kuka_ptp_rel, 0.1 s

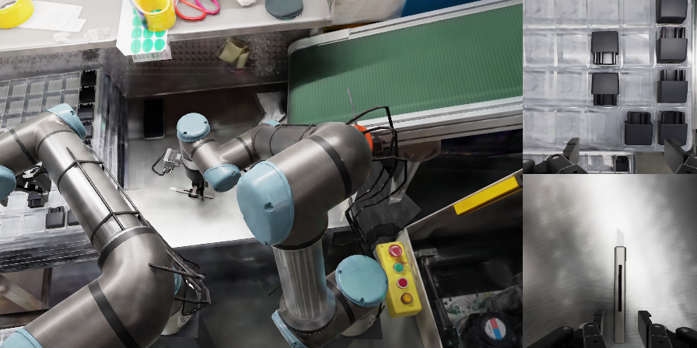R joints 125 -74 121 -138 -88 -223, 326 165 28, 1 4 -100, 98 -21 0, 41. L joints 129 -112 119 -97 -90 -149, 174 539 247, 0 0 -100, 13 -99 0, 88. Camera -324 -17 1190, 52 1 -85, 1 -100 0

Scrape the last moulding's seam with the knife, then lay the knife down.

R: PTP_REL {A1 -0.51, A2 -2.19, A3 -1.02, A4 3.26, A5 0.04, A6 -0.51}
R: GRIP(80.9)
